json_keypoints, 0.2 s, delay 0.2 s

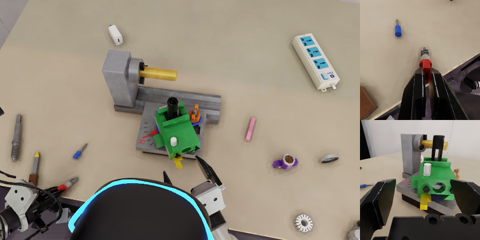R 229 10 132, 73 69 -1, 69 -73 0, 70. L 131 281 20, 77 -38 -51, -43 -90 1, 6. Camera 46 -38 710, 44 13 -89, 28 -96 0
{"right": {"points": [142.0, -72.0, 133.7, 198.6, 42.9, 132.6, 260.1, -22.3, 132.3]}, "left": {"points": [38.2, 326.1, 80.6, 125.5, 269.1, 19.7, 136.9, 293.0, 19.5]}}

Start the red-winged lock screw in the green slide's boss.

{"right": {"points": [142.2, -72.2, 133.9, 198.6, 42.9, 132.8, 260.5, -22.8, 132.6]}, "left": {"points": [40.5, 327.2, 105.6, 131.0, 273.3, 47.2, 139.5, 291.4, 47.1]}}
